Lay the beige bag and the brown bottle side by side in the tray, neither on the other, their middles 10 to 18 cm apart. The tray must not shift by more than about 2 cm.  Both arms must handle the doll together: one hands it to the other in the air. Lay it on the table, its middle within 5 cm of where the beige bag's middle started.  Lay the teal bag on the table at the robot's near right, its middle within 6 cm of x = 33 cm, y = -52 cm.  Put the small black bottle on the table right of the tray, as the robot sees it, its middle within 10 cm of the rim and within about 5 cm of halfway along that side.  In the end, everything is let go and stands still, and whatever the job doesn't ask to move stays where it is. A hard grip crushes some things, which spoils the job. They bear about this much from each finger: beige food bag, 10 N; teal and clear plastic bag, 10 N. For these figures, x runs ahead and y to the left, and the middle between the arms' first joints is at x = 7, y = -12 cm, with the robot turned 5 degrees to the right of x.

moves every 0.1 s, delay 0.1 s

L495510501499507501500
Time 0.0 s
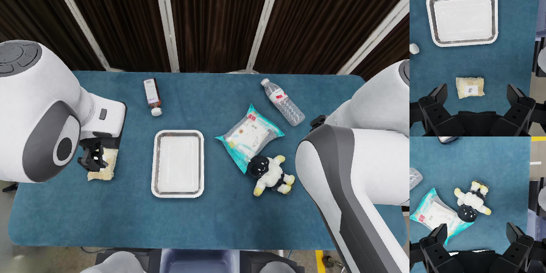C569 R566639291501600500495500400085e558556172 L441641296498600499493499400085e434555180

L490519503497514502500
L486527505496516503500
L486526506497517503500
L486525505497517503500
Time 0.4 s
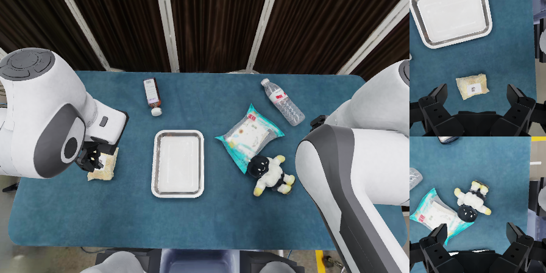C569 R566639291501600500495500400085e558556172 L436649297494600496473494404085e433554185

L486526504497517503500
L486526505497517503500
L487526505497517503500
L486526504497517503500
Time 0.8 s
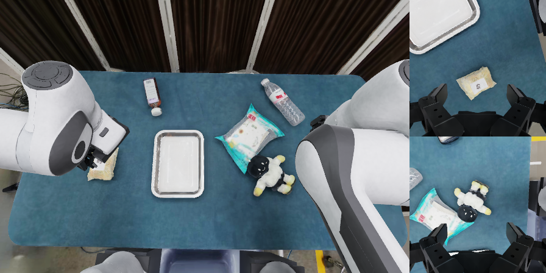C569 R566639291501600500495500400085e558556172 L431660299488599494449488415085e433551193

L486526505497518503500
L486526505497518503500
L486526505497517503500
L485526505497517503500
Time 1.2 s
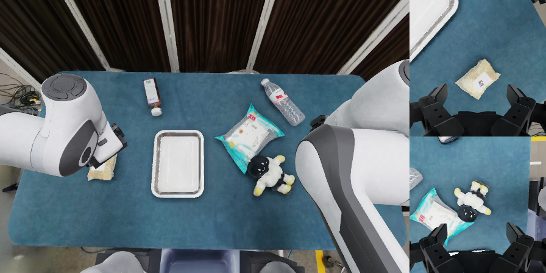C569 R566639291501600500495500400085e558556172 L424672301481598493427481435085e432549203

L485526505497517503500
L485526505497517503500
L485526505497517503500
L485527505497517503500
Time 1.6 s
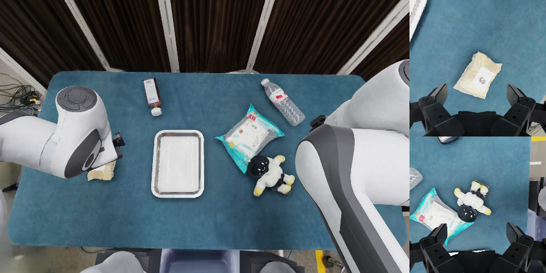C569 R566639291501600500495500400085e558556172 L419681302475597494414475454085e433548213

L485526505497517504500
L486524504497516503500
L488520504498513502500
L489515504498510502500
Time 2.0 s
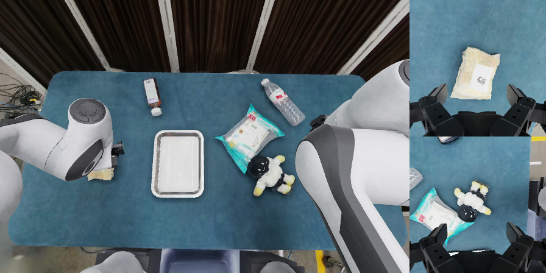C569 R566639291501600500495500400085e558556172 L414691304470595496407470478085e433549224

L494508502499506502500
L496507502499505501500
L495508502499505501500
L494510501499505501500
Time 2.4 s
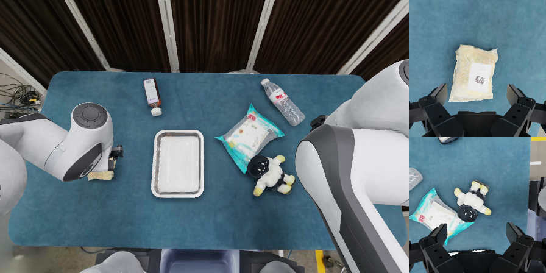C569 R566639291501600500495500400085e558556172 L411695304467595497406467489085e432550229

L495509502499505501500
L496506502500504501500
L495506502499504501500
L495508502499504501500
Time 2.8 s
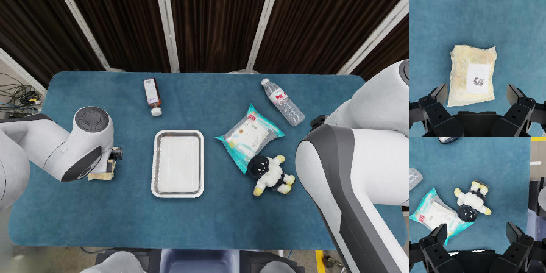C569 R566639291501600500495500400085e558556172 L410698305466594499406466496085e432551233

L497506501
L498503501
hold
hold
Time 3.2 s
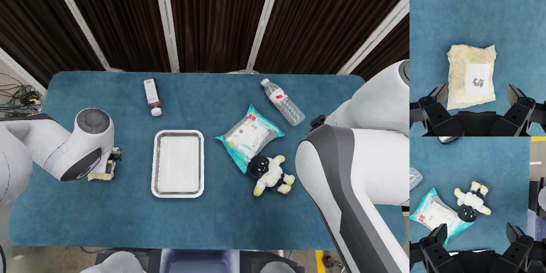C569 R566639291501600500495500400085e558556172 L409700305466594499406466498085e432551236

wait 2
L498508500
L498515500500501500500
L499520501
L499516502
L499511502
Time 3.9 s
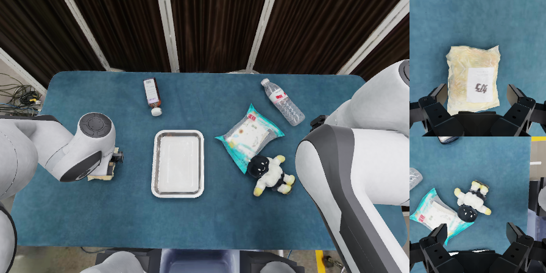C569 R566639291501600500495500400085e558556172 L408706305466594499406466499085e431553242

L499509500
L500507500
L500506501
L499506501
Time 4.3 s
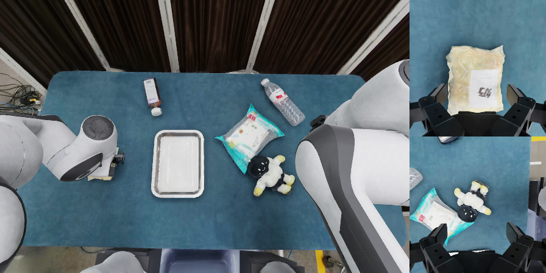C569 R566639291501600500495500400085e558556172 L408709305466594499406466499085e431555245

L499508500
L500509501
L500506501
L500502501
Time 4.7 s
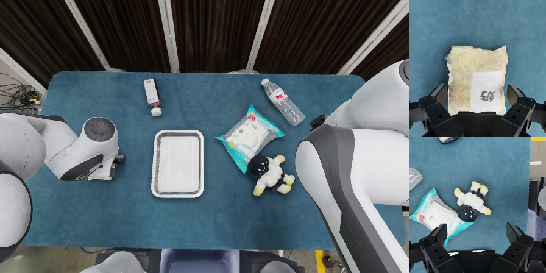C569 R566639291501600500495500400085e558556172 L408712305466594499406466499085e431556248

hold
hold
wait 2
R508507503500493500477 L501500500500499500489
R515515505500486500477 L502500500500499500489
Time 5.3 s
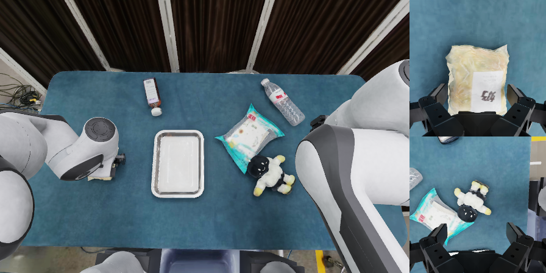C569 R566640291501600500497500400083e558556173 L408712305466594499406466499084e431556249

R522522508500484500481 L502500500500500500491
R522522509500483500490
R521520509500482500500
R521520508499482500500
